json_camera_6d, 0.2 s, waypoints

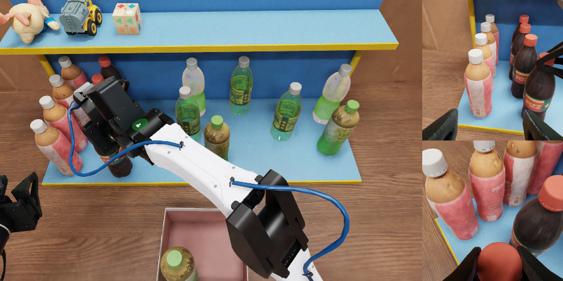R -268 -34 663, -68 -6 73, 56 -68 47, 28. L -351 74 518, -11 -62 77, 99 -10 6, 50. Camera 741, -1 -56 -83
{"right": {"position": [-0.268, -0.034, 0.663], "rotation": [-0.471, -0.727, -0.500, 0.556, -0.685, 0.471], "gripper": 0.028}, "left": {"position": [-0.351, 0.074, 0.518], "rotation": [-0.040, -0.775, -0.631, 0.994, -0.098, 0.057], "gripper": 0.050}}

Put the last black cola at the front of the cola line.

{"right": {"position": [-0.293, -0.047, 0.660], "rotation": [-0.442, -0.703, -0.558, 0.527, -0.706, 0.472], "gripper": 0.000}, "left": {"position": [-0.351, 0.074, 0.518], "rotation": [-0.039, -0.774, -0.632, 0.995, -0.090, 0.048], "gripper": 0.051}}
